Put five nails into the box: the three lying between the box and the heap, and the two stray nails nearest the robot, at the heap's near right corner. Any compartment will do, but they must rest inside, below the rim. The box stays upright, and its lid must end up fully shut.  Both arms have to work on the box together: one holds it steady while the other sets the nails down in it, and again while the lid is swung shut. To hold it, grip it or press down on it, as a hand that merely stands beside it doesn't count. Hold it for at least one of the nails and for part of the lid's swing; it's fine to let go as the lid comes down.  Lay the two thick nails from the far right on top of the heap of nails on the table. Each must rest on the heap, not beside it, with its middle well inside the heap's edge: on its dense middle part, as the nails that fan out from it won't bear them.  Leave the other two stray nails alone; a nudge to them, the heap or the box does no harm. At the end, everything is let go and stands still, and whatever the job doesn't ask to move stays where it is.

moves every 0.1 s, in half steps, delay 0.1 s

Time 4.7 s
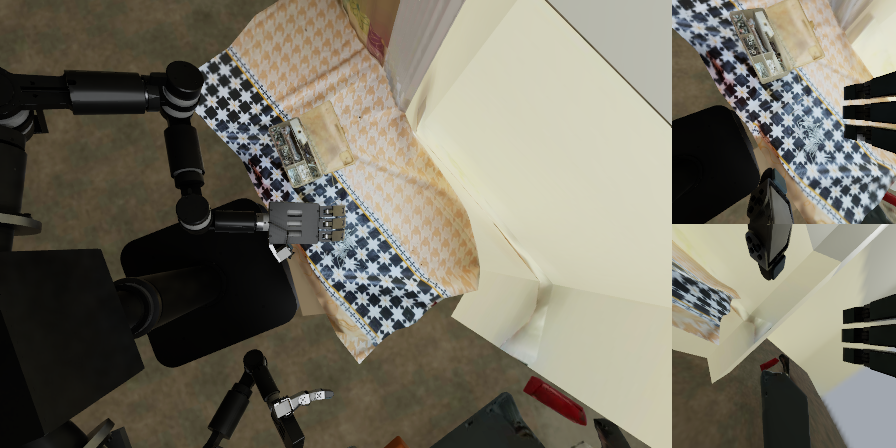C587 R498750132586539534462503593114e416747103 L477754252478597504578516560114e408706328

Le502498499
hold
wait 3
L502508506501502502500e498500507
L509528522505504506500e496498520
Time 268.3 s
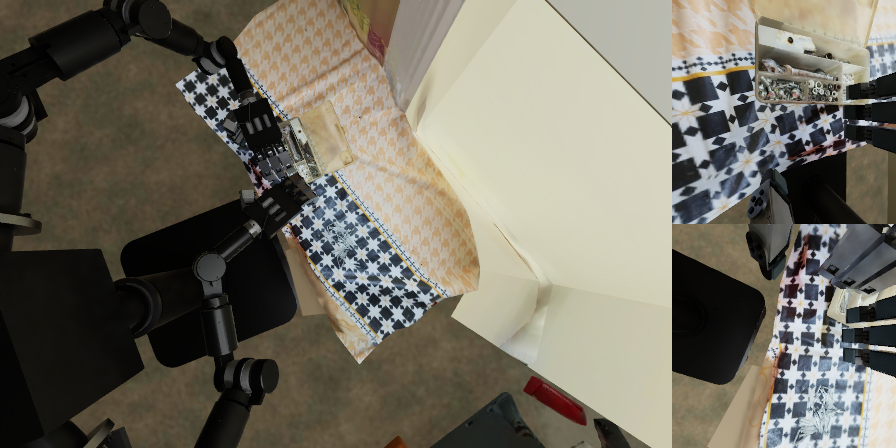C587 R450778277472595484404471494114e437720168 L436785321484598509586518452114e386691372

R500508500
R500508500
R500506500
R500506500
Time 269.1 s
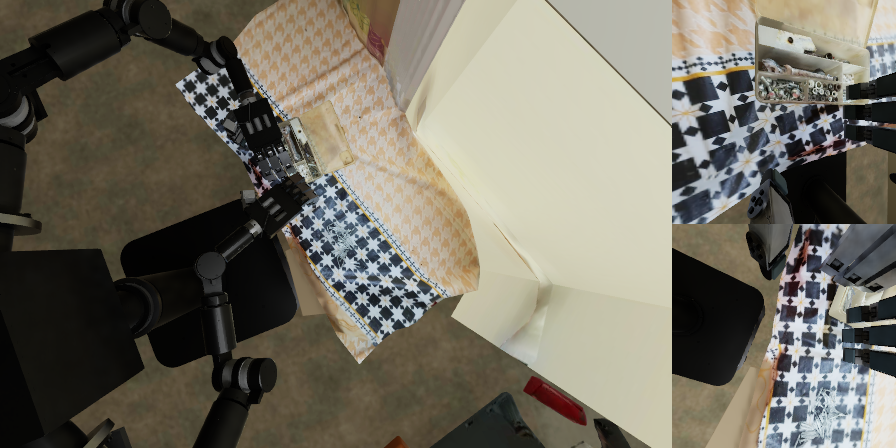C587 R450781278473595484404472494114e436720168 L436785321484598509586518452114e386691372

R498504501
R499504498
R499506498
R498506501
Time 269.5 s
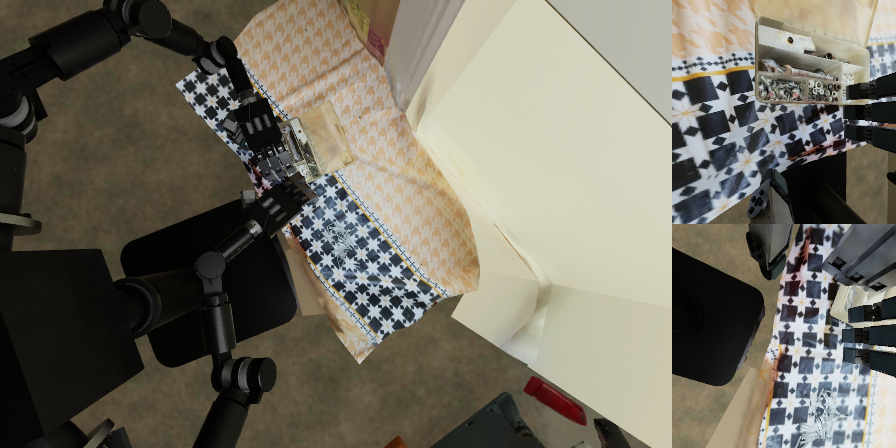C587 R450781278473595484404472494114e436720168 L436785321484598509586518452114e386691372

R498506501
R499506498
R500504500
R500504500
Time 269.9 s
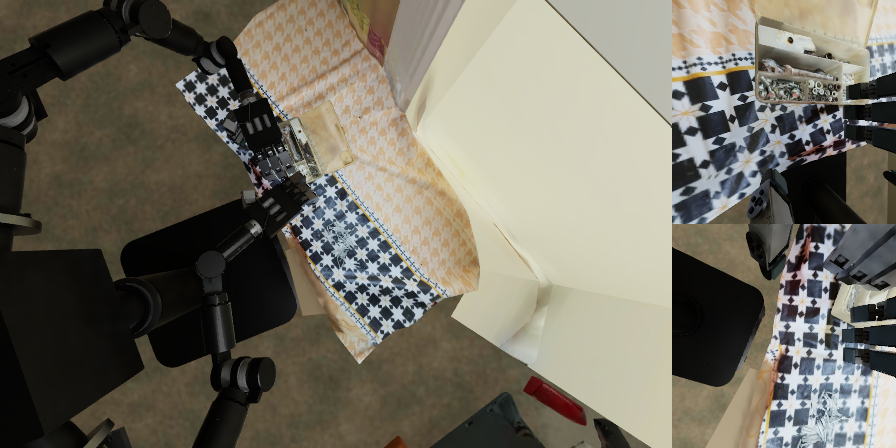C587 R450782278473595484404472494114e436720168 L436785321484598509586518452114e386691372

hold
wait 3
L502502499
hold
L502504499500500503500
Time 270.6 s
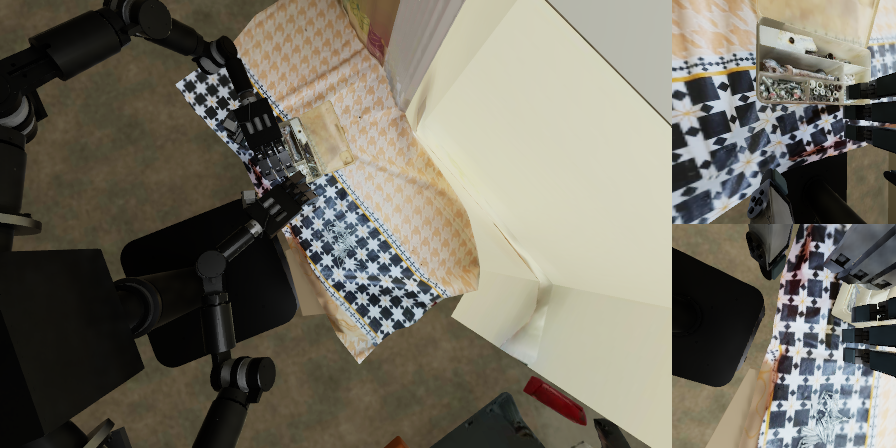C587 R450783278473595484404472494114e435720169 L436786321484598509586518452114e386691372

L502506499
L502504499
L500502500
L500504500
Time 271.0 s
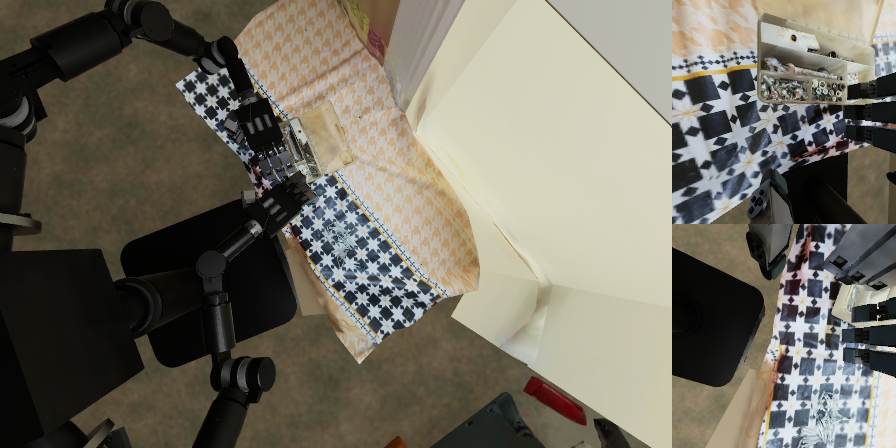C587 R450783278473595484404472494114e435720169 L436786322483598509586519452114e386692372

L502506499
L502504499
L499506498
L500506500
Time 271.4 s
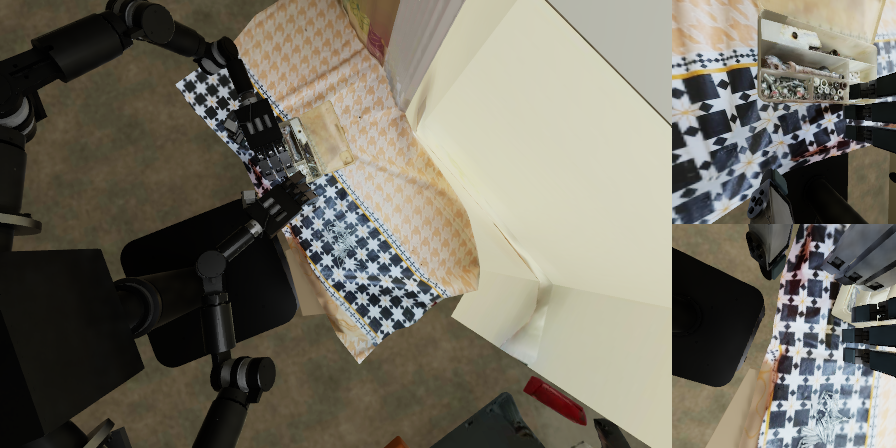C587 R450783278473595484404472494114e435720169 L436787321483598509585519452114e387693371

L502504499
hold
hold
hold
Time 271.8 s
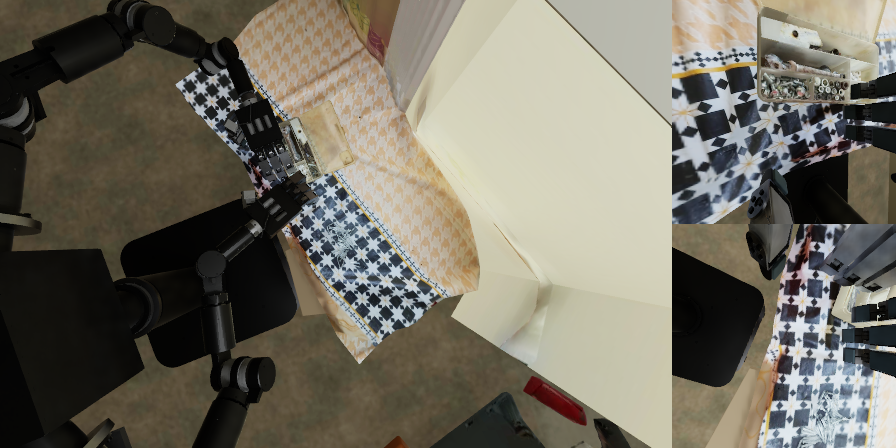C587 R450783278473595484404472494114e435720169 L436788321483598509586519452114e387693371

hold
L500504500
L500506500
L500504500
L499504498
L500504500
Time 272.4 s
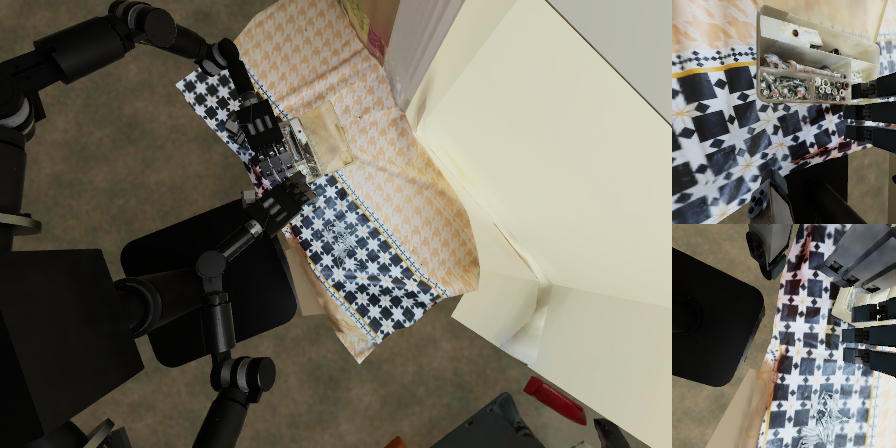C587 R450783278473595484404472494114e435720169 L436789321483598509586519452114e387694370

L500504500
L500504500
L500504500
hold
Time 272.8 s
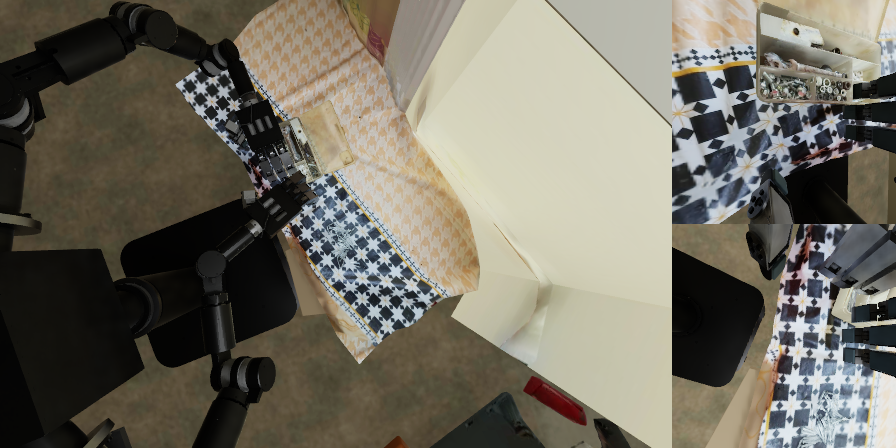C587 R450783278473595484404472494114e435720169 L437789321483598509586519452114e387695370

hold
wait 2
L500486500
L500472500
L500462500
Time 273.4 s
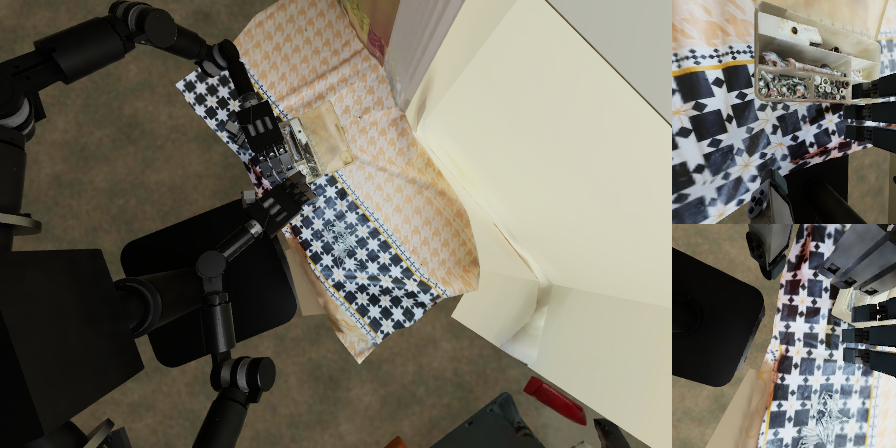C587 R450783278473595484404472494114e435720169 L436788321483598509586519452114e387693371

L501454502
L499440514
L500428527
L498428537
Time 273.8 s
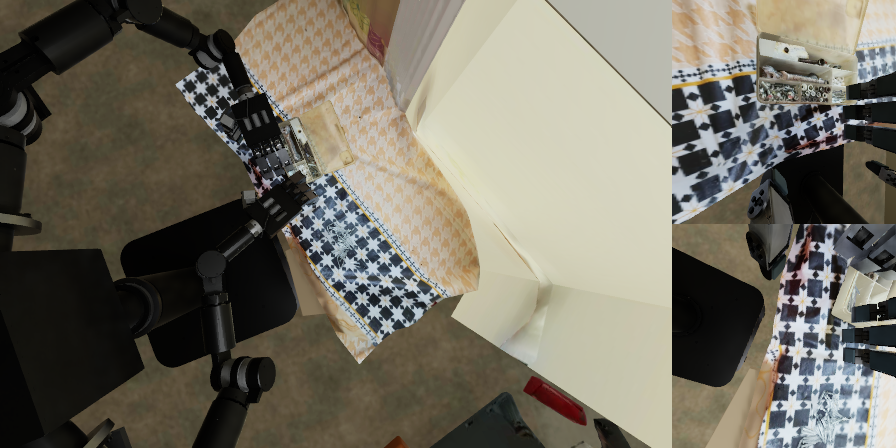C587 R450783278473595484404472494114e435720169 L436775323482598509585520452114e383683377

L497432542
L501462526
L501492507
hold
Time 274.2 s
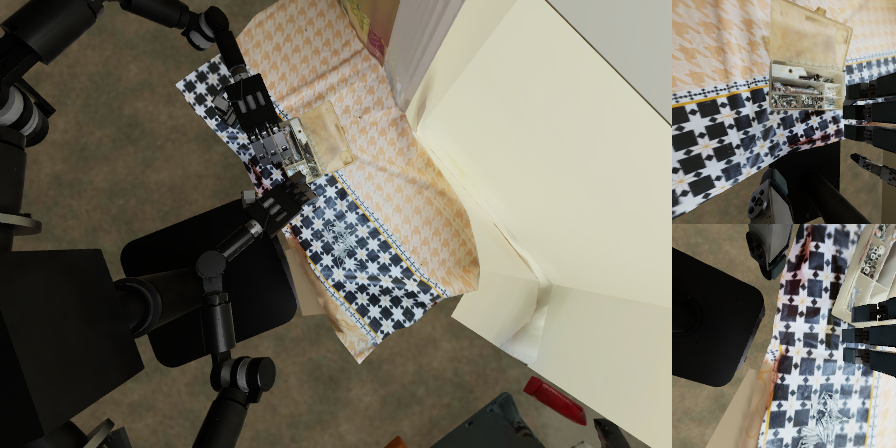C587 R450783278473595484404472494114e435720169 L435766329483598509586519452114e380676381

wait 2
L503496497500500497500e498498501
L513490491496498493500e498498501
L527482482491492489500e498502501
L540474473487488485500e496502501
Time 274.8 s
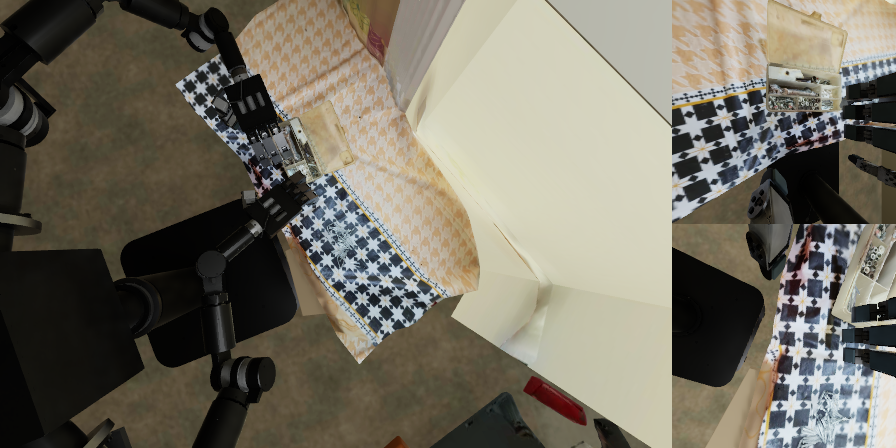C587 R450783278473595484404472494114e435720169 L438764327487599506587514454114e379676381

L550466469484484482500e497504500
L556458470483480480500e496504501
L564452473482474479500e496504501
L571450480480470477500e496506501
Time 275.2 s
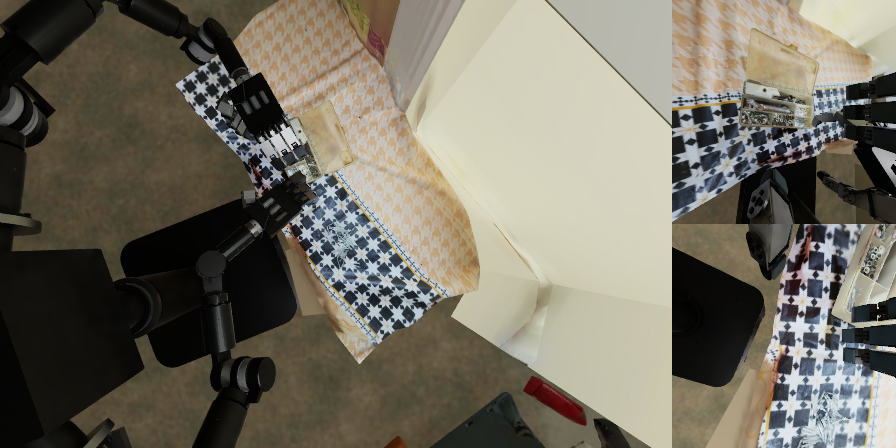C587 R450783278473595484404472494114e435720169 L451755320504600493594494467114e379677381

L571450490482466479500e496508501
L568454499481462482500e496506501
L566460508482460486500e496508501
L560470519485458492500e494508500
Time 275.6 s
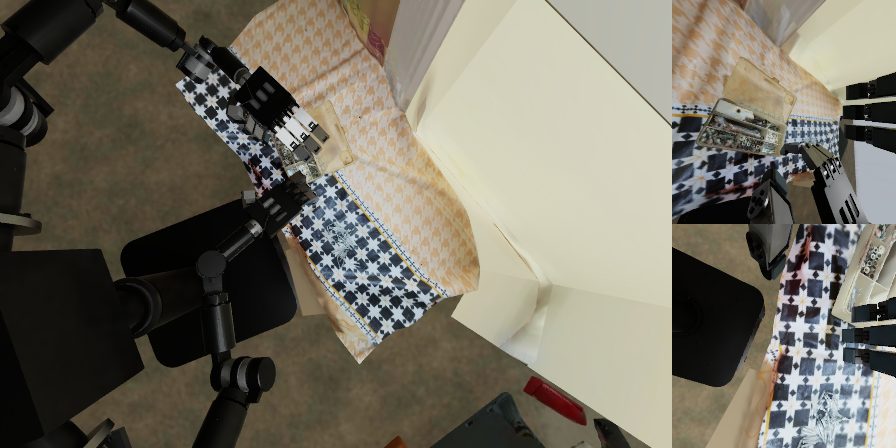C587 R450783278473595484404472494114e435720169 L464746319521597485597478492114e378678381

L552482529486458496500e494508500
L541494531487458501500e494508500
L529506533491458505500e494506502
L515520532494462511500e494506502
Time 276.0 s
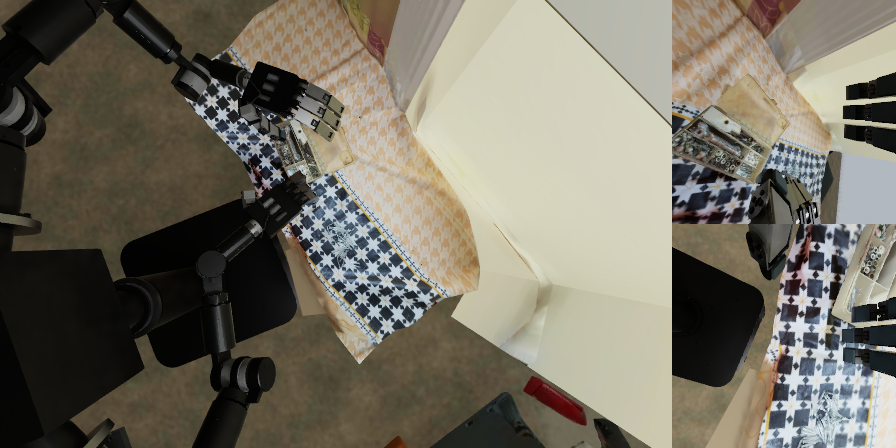C587 R450783278473595484404472494114e435720169 L475743326529595485594476525114e377680381

L504530529495466515500e494506502
L496536522497470518500e496504501
L486540515499474520500e496504501
L478540509499478520500e496506501
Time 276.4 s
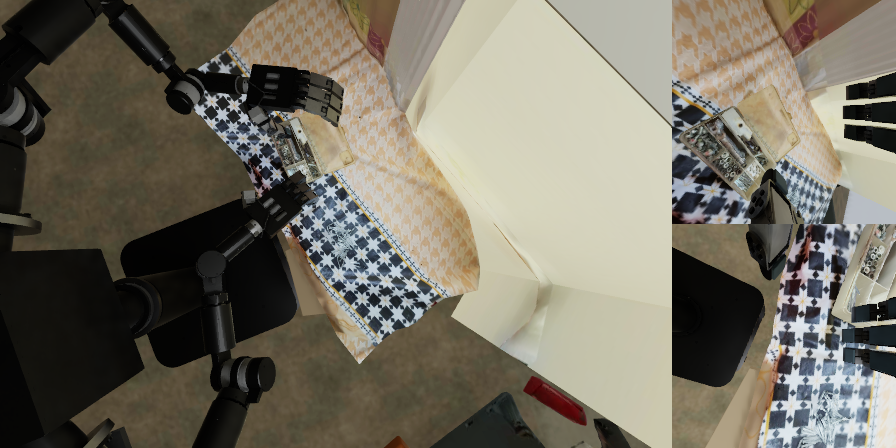C587 R450783278473595484404472494114e435720169 L475750331521597490587486548114e376681381

L474538504497484518500e496504501
L476534500497488518500e497504500
L477528499500490516500e497502500
L482520497499494511500e497502500
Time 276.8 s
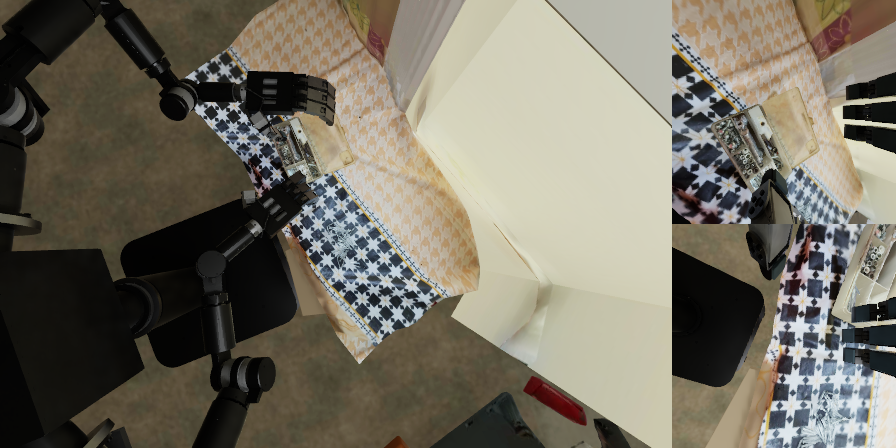C587 R450783278473595484404472494114e435720169 L470758332507599492581499558114e375682381

L490512498500496506500e500502500
L497504500e502502499
hold
hold
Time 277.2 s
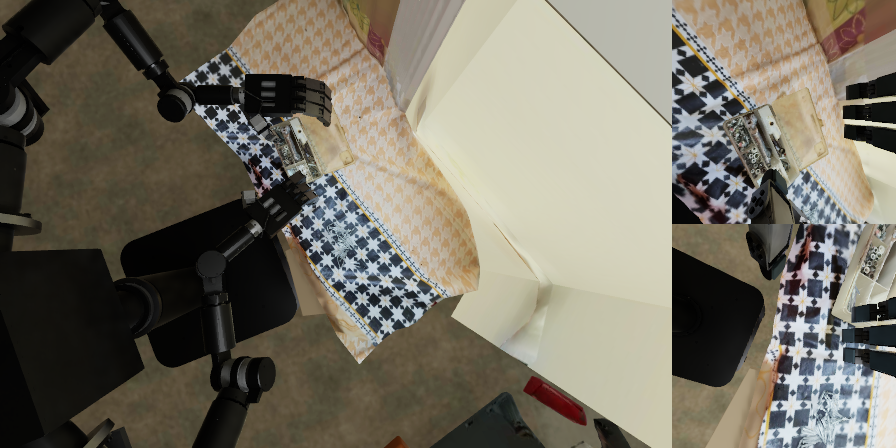C587 R450783278473595484404472494114e435720169 L468760332505600492580501560114e375682382

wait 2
L504500505e500500500
L510504515503494500500e503502497
L521506530507488502500e507504496
L533506543510484505500e510502494
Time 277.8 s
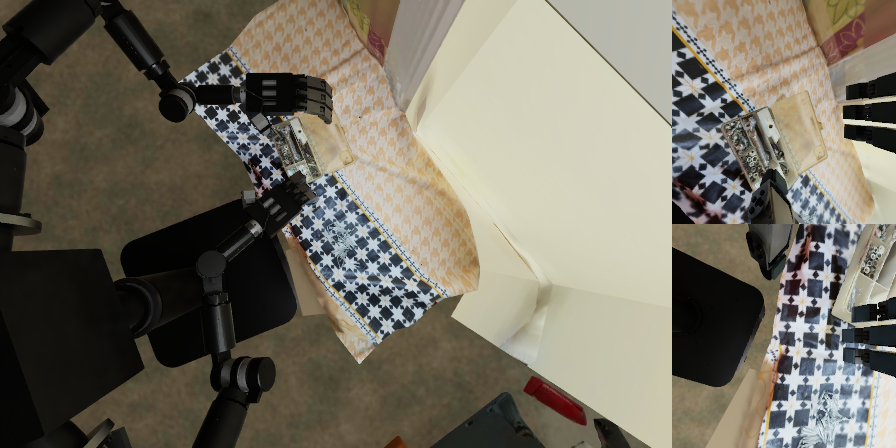C587 R450783278473595484404472494114e435720169 L470760334505600493578500562114e375682381

L539508554509480508500e513504491
L540510561509476508500e518506490
L541510565509474511500e521506487
L537512563509472513500e522506486
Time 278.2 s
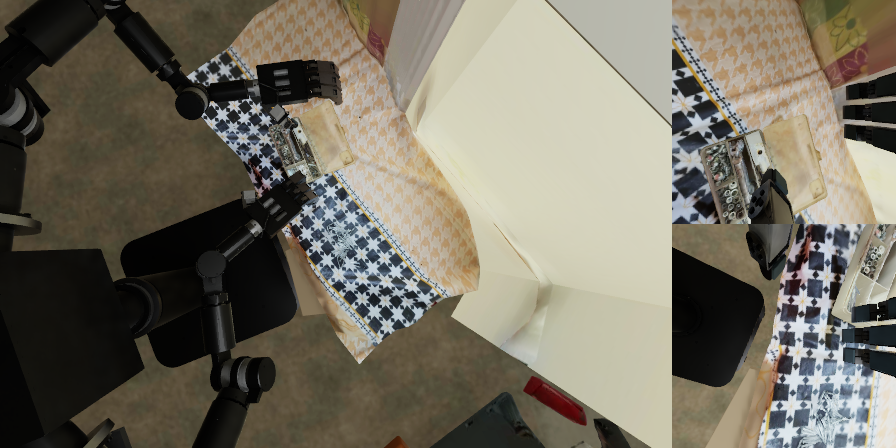C587 R450783278473595484404472494114e435720169 L479763349498600503565499576114e379683379

L533512559507470517500e525508483
L528514550502472520500e525508480
L522514537497474521500e525506480
L514516525496476525500e527506479
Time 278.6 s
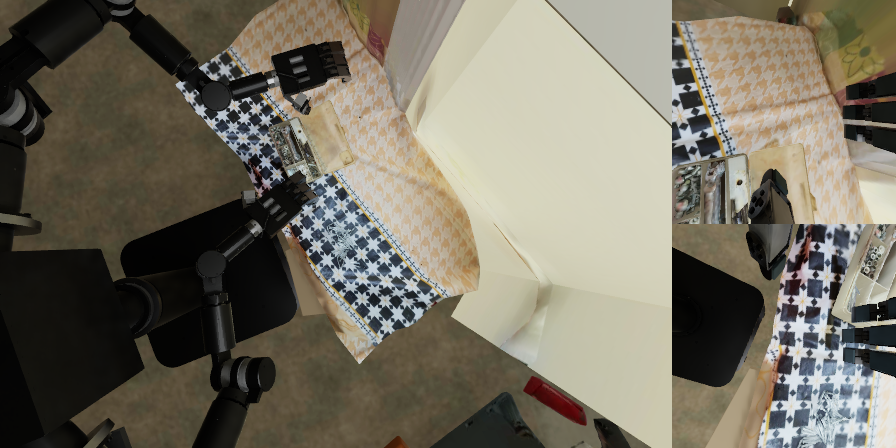C587 R450783278473595484404472494114e435720169 L485766360484599506550503587114e384685375

L511514506491478526500e528506478
L509512489486482526500e528506478
L509508474481486524500e526504478
L507504459479492524500e526502478
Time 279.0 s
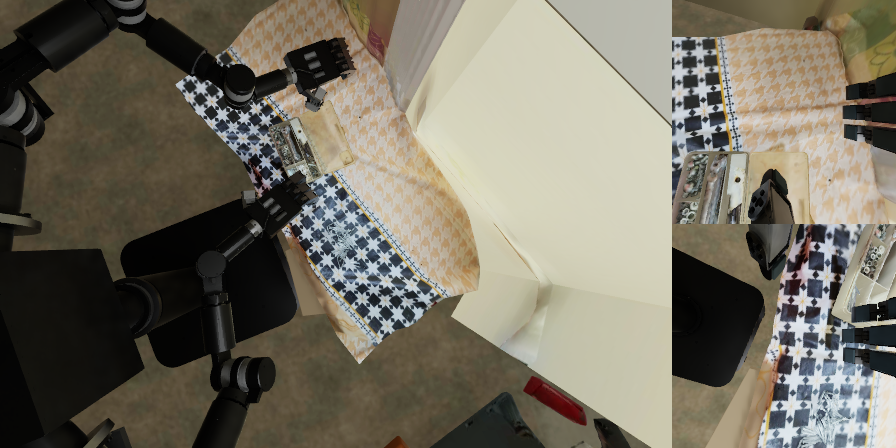C587 R450783278473595484404472494114e435720169 L487769360462592494533519593114e390686370

L508500445476496521500e524500479
L510494438475498520500e524500479
L510488435475502517500e521500479
L511482434474504512500e517500483
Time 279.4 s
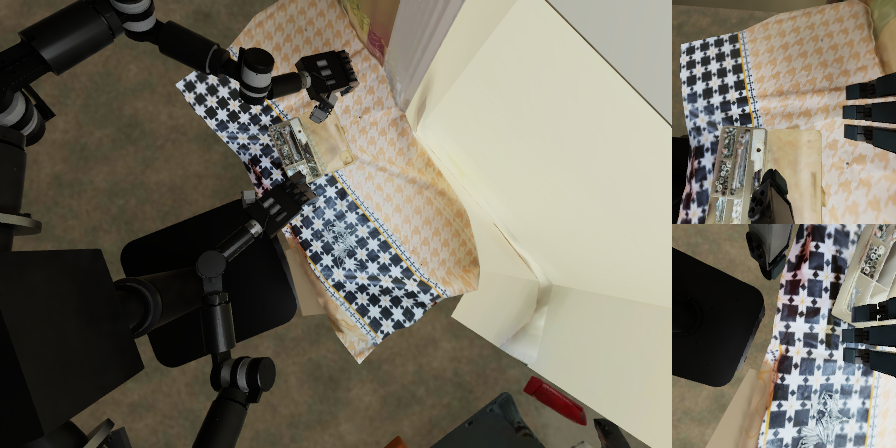C587 R450783278473595484404472494114e435720169 L488768350450584481528537589114e395686366

L512480438477506510500e515500484
L511478445480506507500e514500485
L509480455484504506500e511500488
L508486466488504505500e509498489
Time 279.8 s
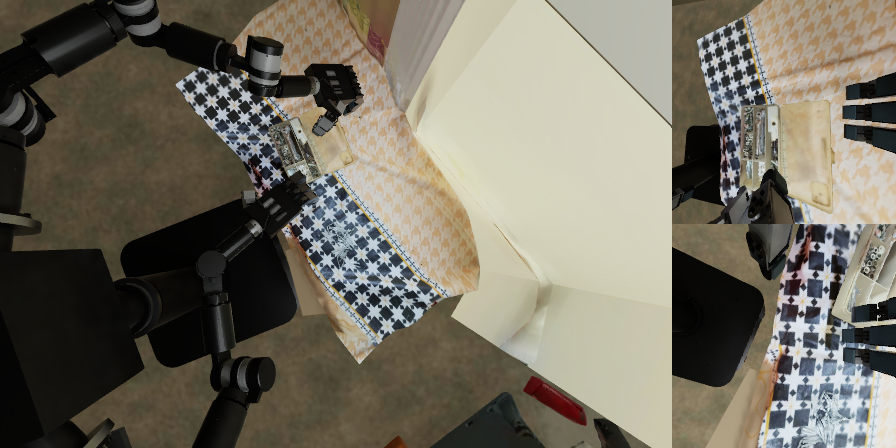C587 R450783278473595484404472494114e435720169 L491763337442576470529554579114e398686363

L505492482493502501500e505498496
L502496493e500500500
hold
hold
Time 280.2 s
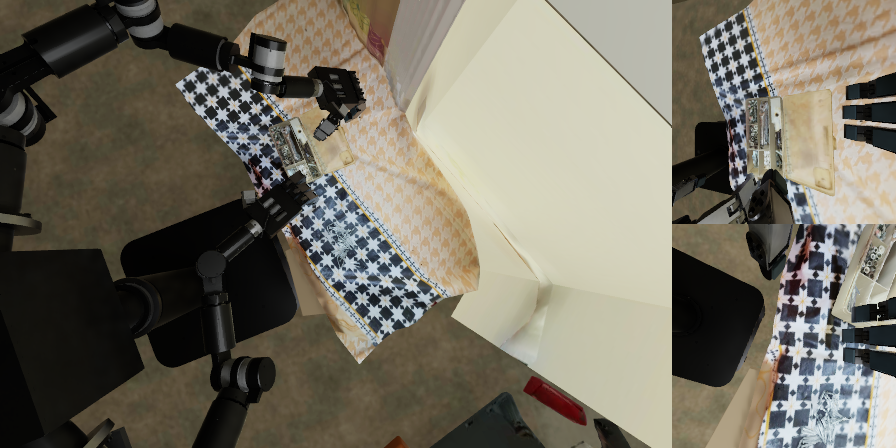C587 R450783278473595484404472494114e435720169 L491762334441574468529556577114e399686362

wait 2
L500512500
L499524498
L497528500
L497528500e492538491
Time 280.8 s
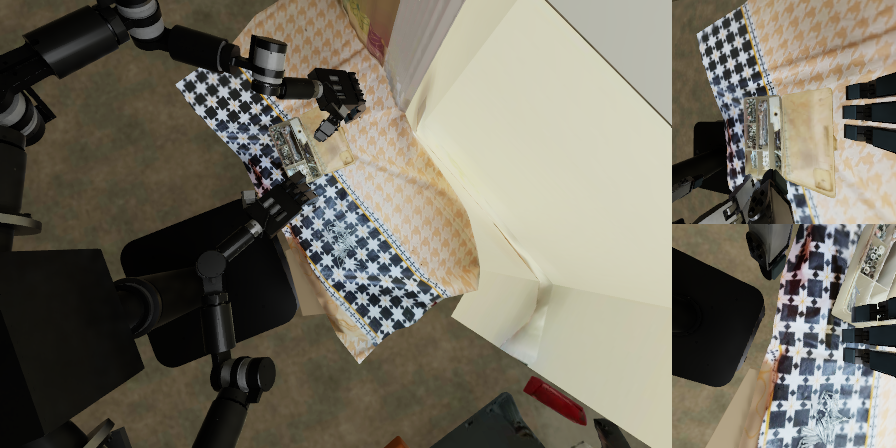C587 R450783278473595484404472494114e435720169 L491765334442574467529557577114e399688361

L497528500e491542489
L494532500
L497524500
L496522498
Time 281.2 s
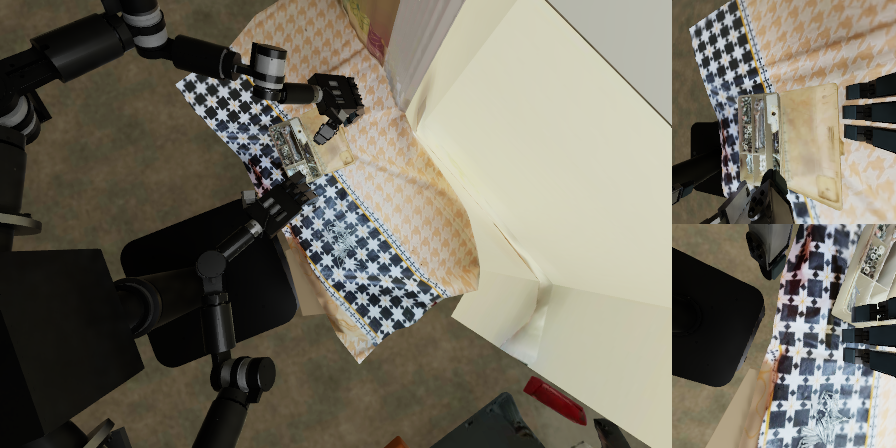C587 R450783278473595484404472494114e435720169 L491771334441574468529556577114e398694360

L492526497
L490524495e492528494
L485518495e487528498
L478518493
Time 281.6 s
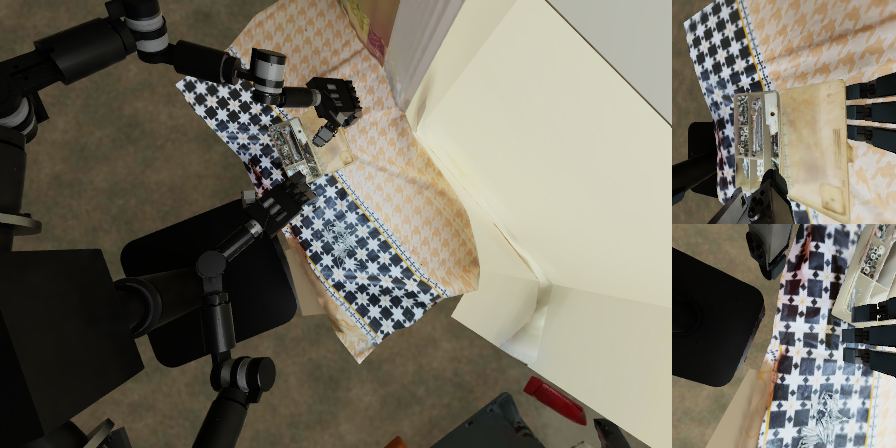C587 R450783278473595484404472494114e435720169 L489776332442574468530557577114e396697359

L485512495
L483504493
L476500491
L474502491
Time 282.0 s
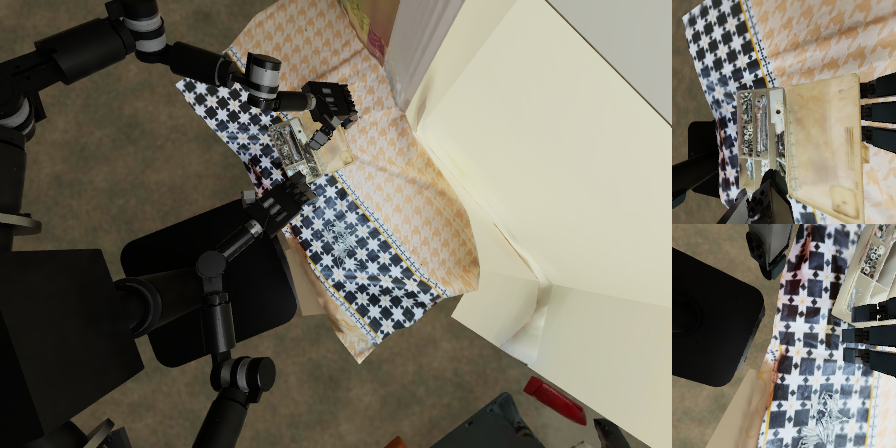C587 R450783278473595484404472494114e435720169 L486777331442575467529557577114e394699361

L485502495
L496488501
L501476502
L501474502
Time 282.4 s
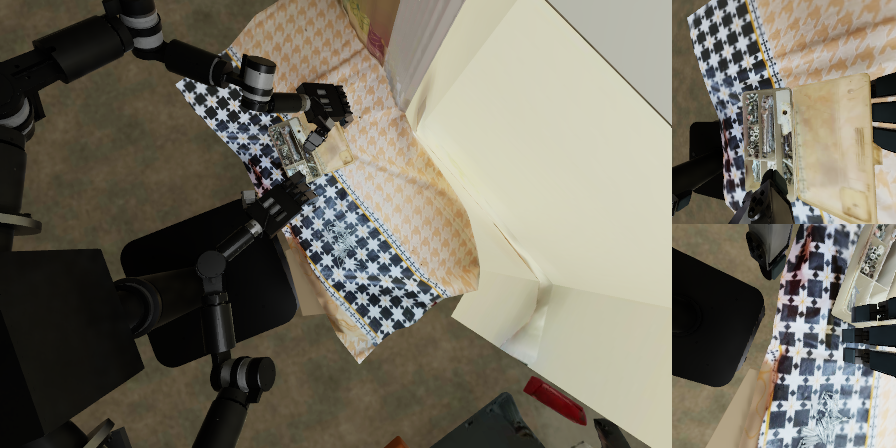C587 R450783278473595484404472494114e435720169 L483776330442574467529557577114e392699362

L501472502
L503480500
L499480498e497506500
L495474497e494506502
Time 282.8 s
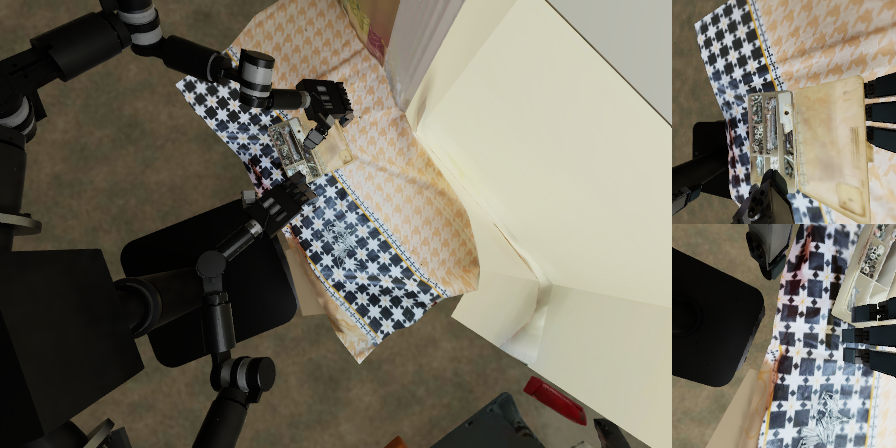C587 R450783278473595484404472494114e435720169 L483771330442574468529557577114e393697363

L495472497
L494474500
L494474500
L496482498
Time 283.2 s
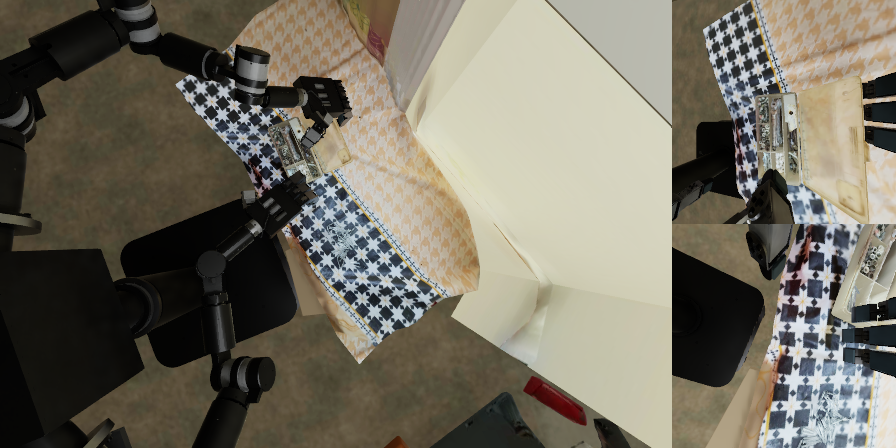C587 R450783278473595484404472494114e435720169 L481765330441574468529557577114e392697364

L492484497
L488480495
L485478495502502499500e490508506
L485476495502502496500e488510505
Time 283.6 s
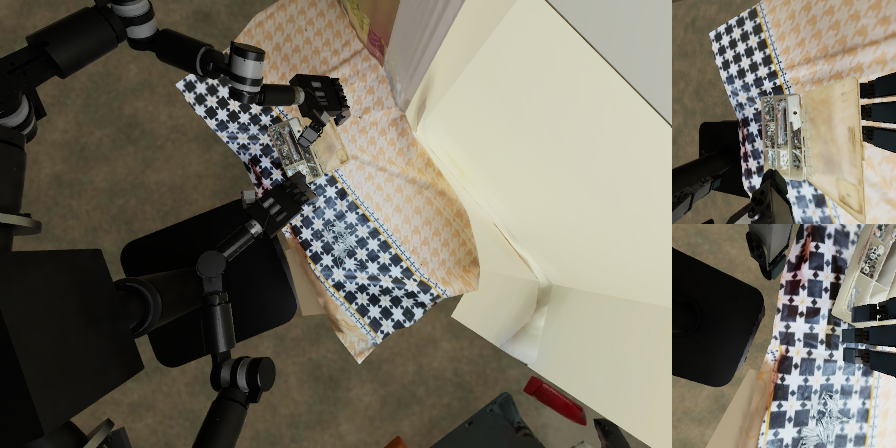C587 R450783278473595484404472494114e435720169 L479760329442575468530556577114e391695366

L485480495
L486484496
L485486495502498499500
L479486492502498496500
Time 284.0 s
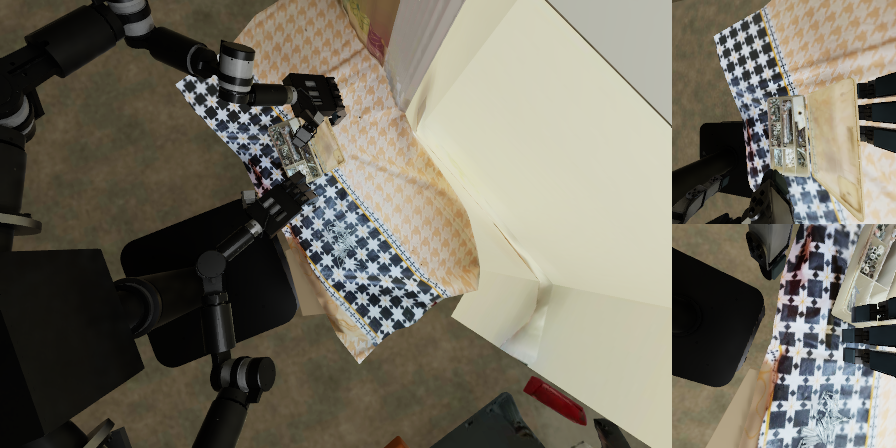C587 R450783278473595484404472494114e435720169 L476757327443576469531555577114e389696367

Re490502501 L479486492503500495500
Re490502501 L478486493
L478486493502500496500
L481488493e487508506
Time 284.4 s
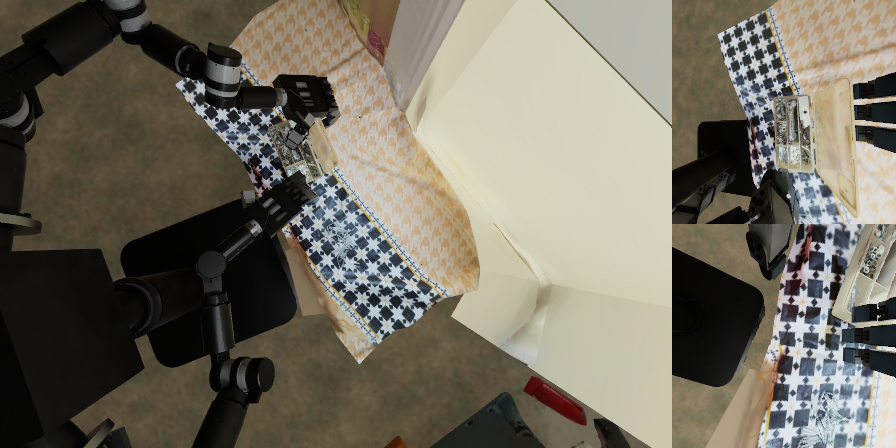C587 R450783278473595484404472494114e435721168 L472753325446578469532553578114e387695369

R499490498 L481494493502500496500e488510505
R499476496 L476498491
R499472496 L475496493503500497500
R502474496 L476496491502500496500
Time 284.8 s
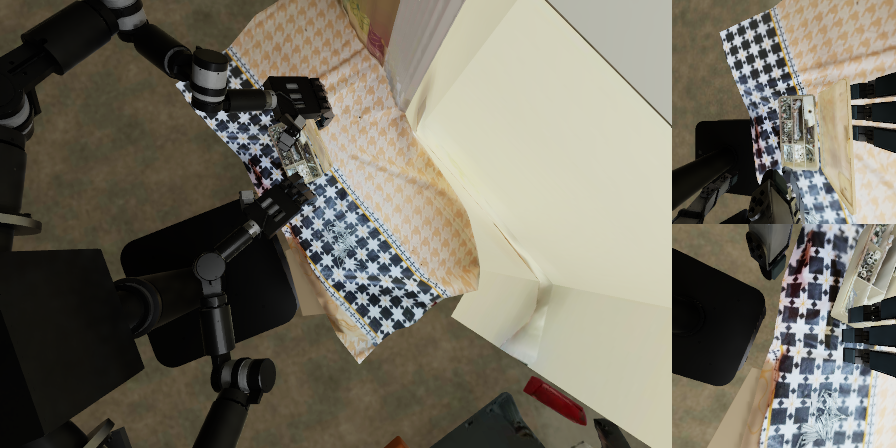C587 R449780277473595484404471494114e436721167 L468751324448580470534552579114e385696371

R502474496 L476496491502500496500
R502474496 L476496491502500496500
R500480497 L483496493
R501486489 L485500495503500497500
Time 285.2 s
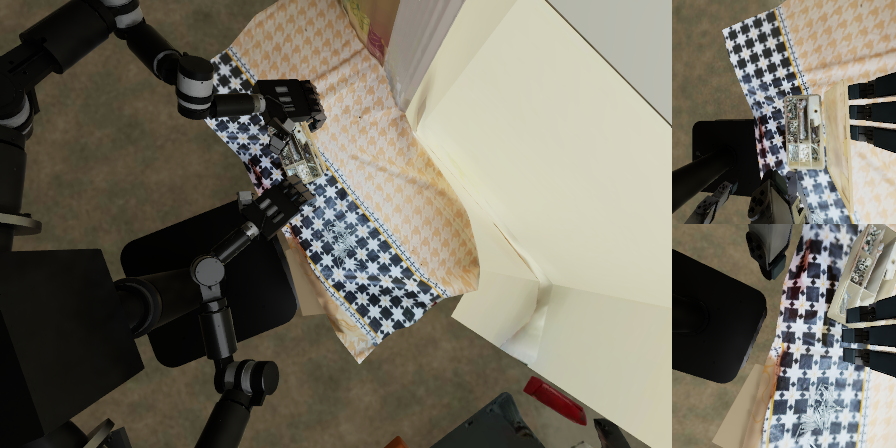C587 R448775276472595484405471494114e438722166 L463750321451582470535550579114e383696372

R503488479 L482504495
R504488475 L481504493
R504488475 L481504493500500497500
R504490475 L481504493502500496500
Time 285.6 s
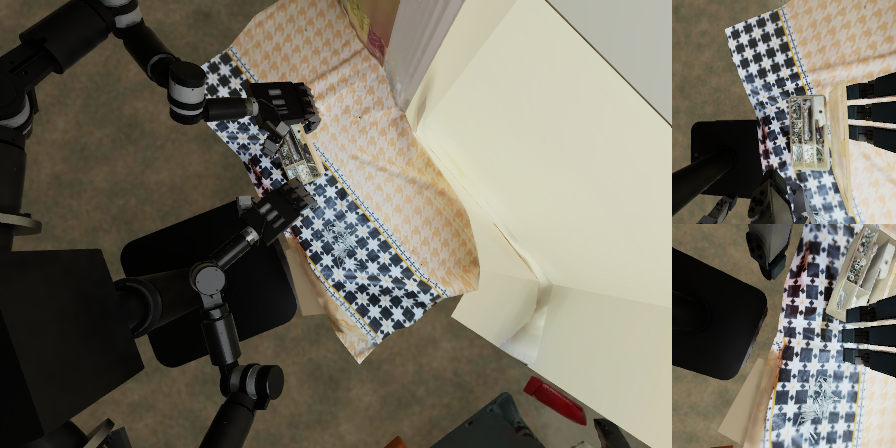C587 R450771272473595484404471494114e441724163 L458751320453583471536548580114e381696373

R504488475 L481504493
R504488475 L481502493502500496500
R504492483 L488502495
R504494483 L488506495
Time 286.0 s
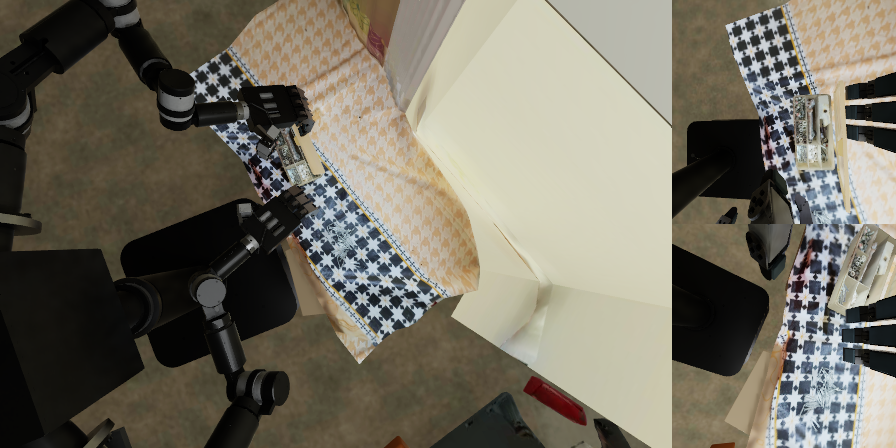C587 R450769267472595484404471494114e444726159 L455751318455585472537546580114e380697373

R503490479 L483508493502500499500e500492503
R504490475 L481510493502500496500e498490504
R503490473 L481510493
R503490473 L481510493503500497500
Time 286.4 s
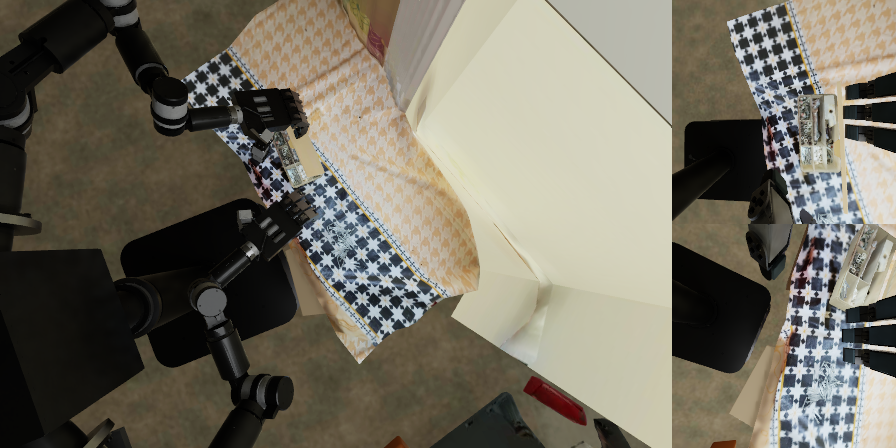C587 R451766262473595484404471494114e447727155 L451754317456586473538545581114e379697374

R504488475 L481510493502500496500
R504488475 L481510493
R504494483 L486508493502500499500
R502498493 L488512495503500497500e504494499
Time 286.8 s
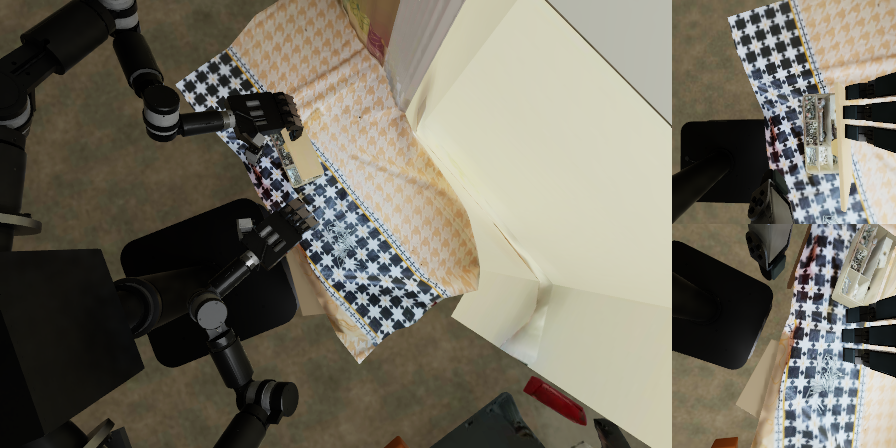C587 R451764257472595484404471494114e449728152 L447755316458587473538544581114e378698374

L483518493502500496500e503494500
L482518495502500496500
L481518493502500496500
L482520492502500496500
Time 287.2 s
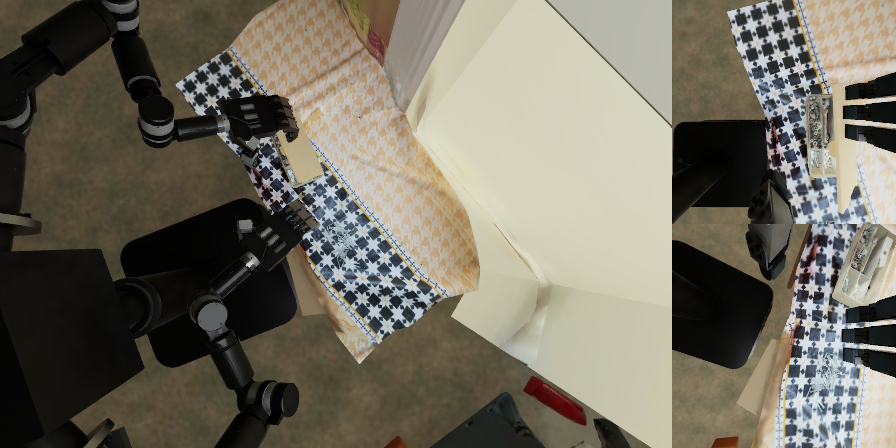C587 R452764257472595484404471494114e449728152 L444759315461588474539542582114e378698373

L482520492502500496500
L488512495e509496498
L490514495503500497500e511492498
L490518495
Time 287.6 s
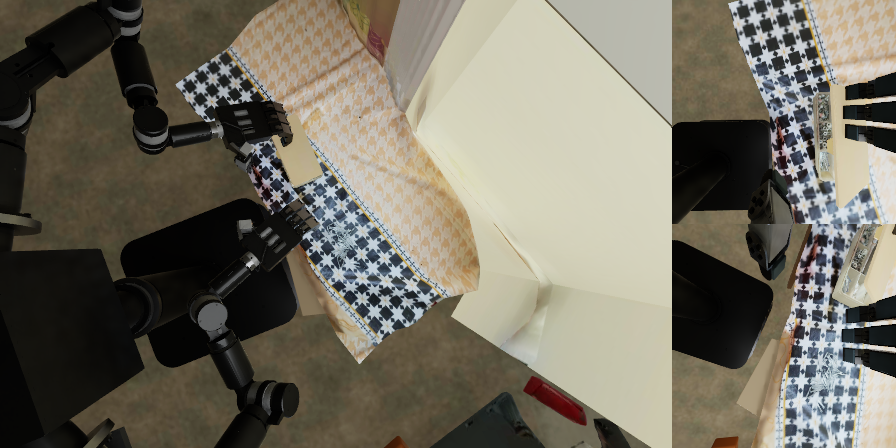C587 R452764257473595484404471494114e449728152 L440763313463590475541539583114e378700372

L489522496502502496500
L489522496
L490518495500500497500
L490516495e509502492
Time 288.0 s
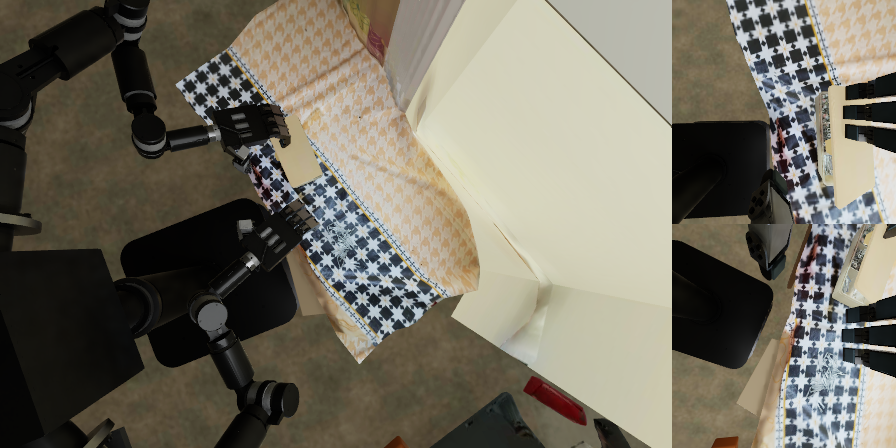C587 R452764257472595484404471494114e449728152 L438767312465591476542538583114e378702371

L492514497503500497500e513498494
L496512498
L497512497
L496512498500500497500
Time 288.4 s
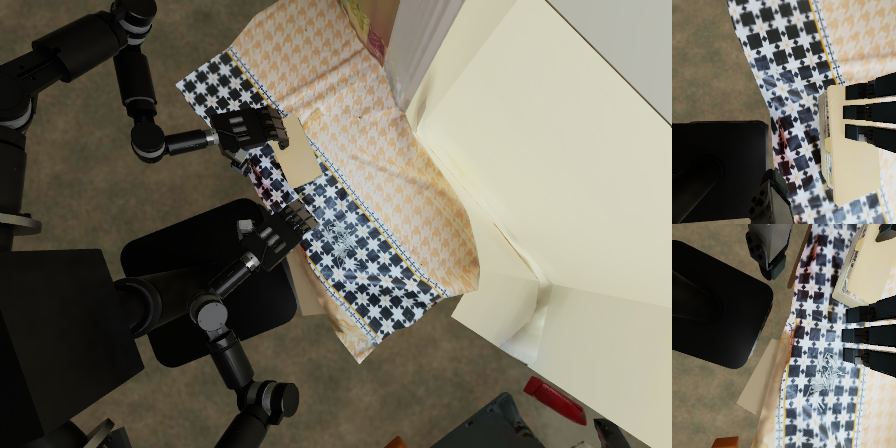C587 R452764257473595484404471494114e449728152 L437770311466591477542536583114e379703370

L497512500
L497510500e512496495
L499508498e516492494
L499508498
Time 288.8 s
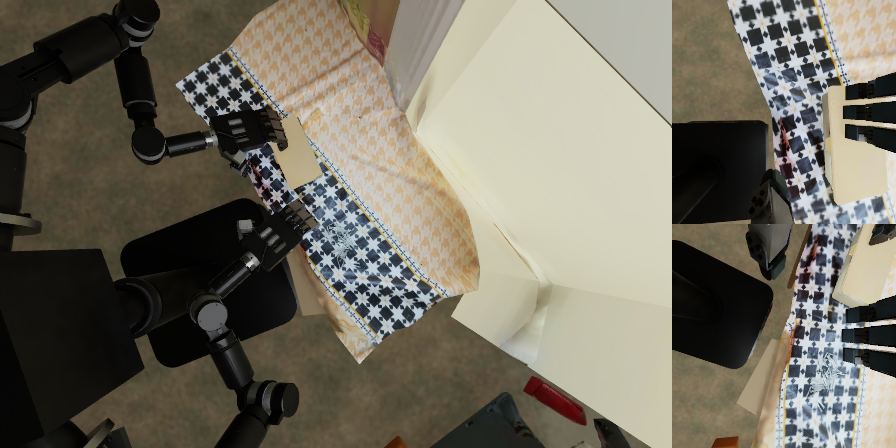C587 R452764257473595484404471494114e449728152 L436773311467592477542536583114e380703369

L499508498502500499500
L499504498
L499504498
L500504500
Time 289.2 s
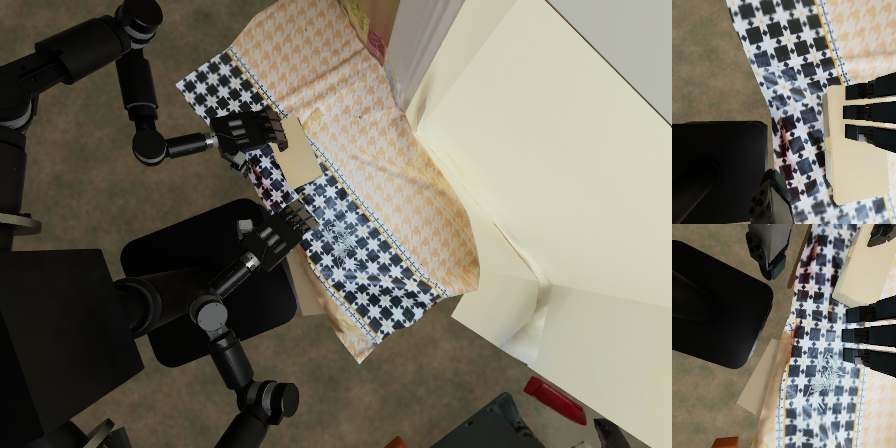C587 R452764257473595484404471494114e449728152 L436774311468592478543535583114e381704369

L500504500e513492497
L499504498e514490495
L500504500
L500506500
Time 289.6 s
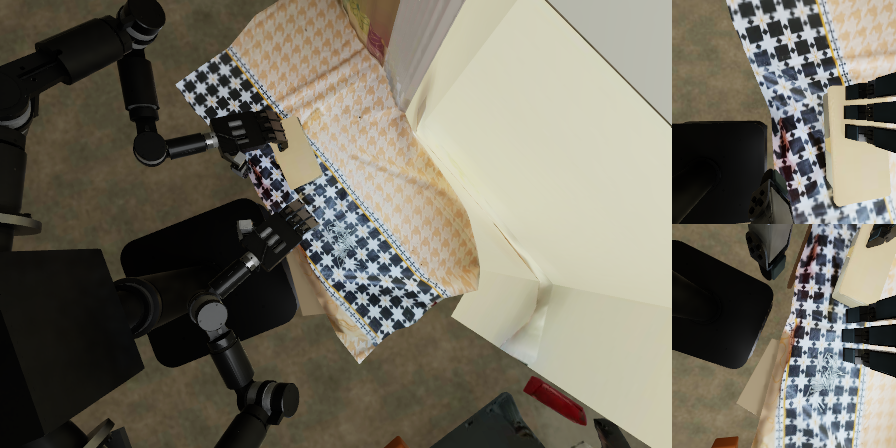C587 R452764257473595484404471494114e449728152 L436775311468592478542535584114e382703368

L497506500500500497500
L499504498
L499504498e512494495
L500506500e514492495
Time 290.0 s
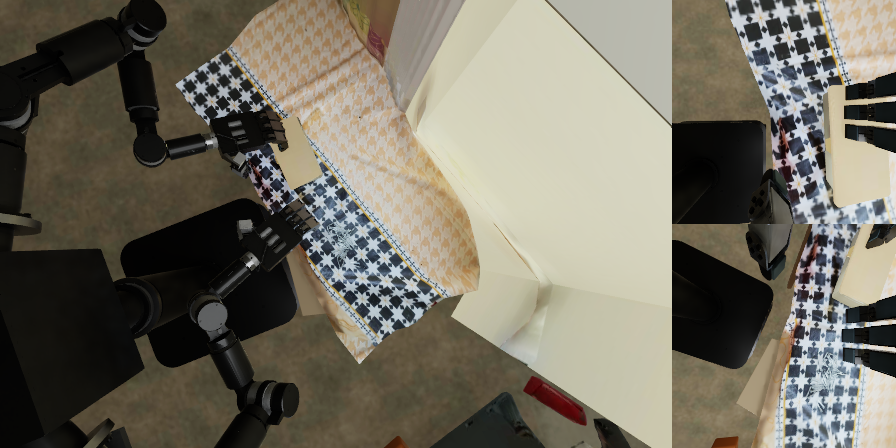C587 R452764257473595484404471494114e449728152 L436775311470593478543534584114e382703368

L499506498
L497506500
L497504500
hold
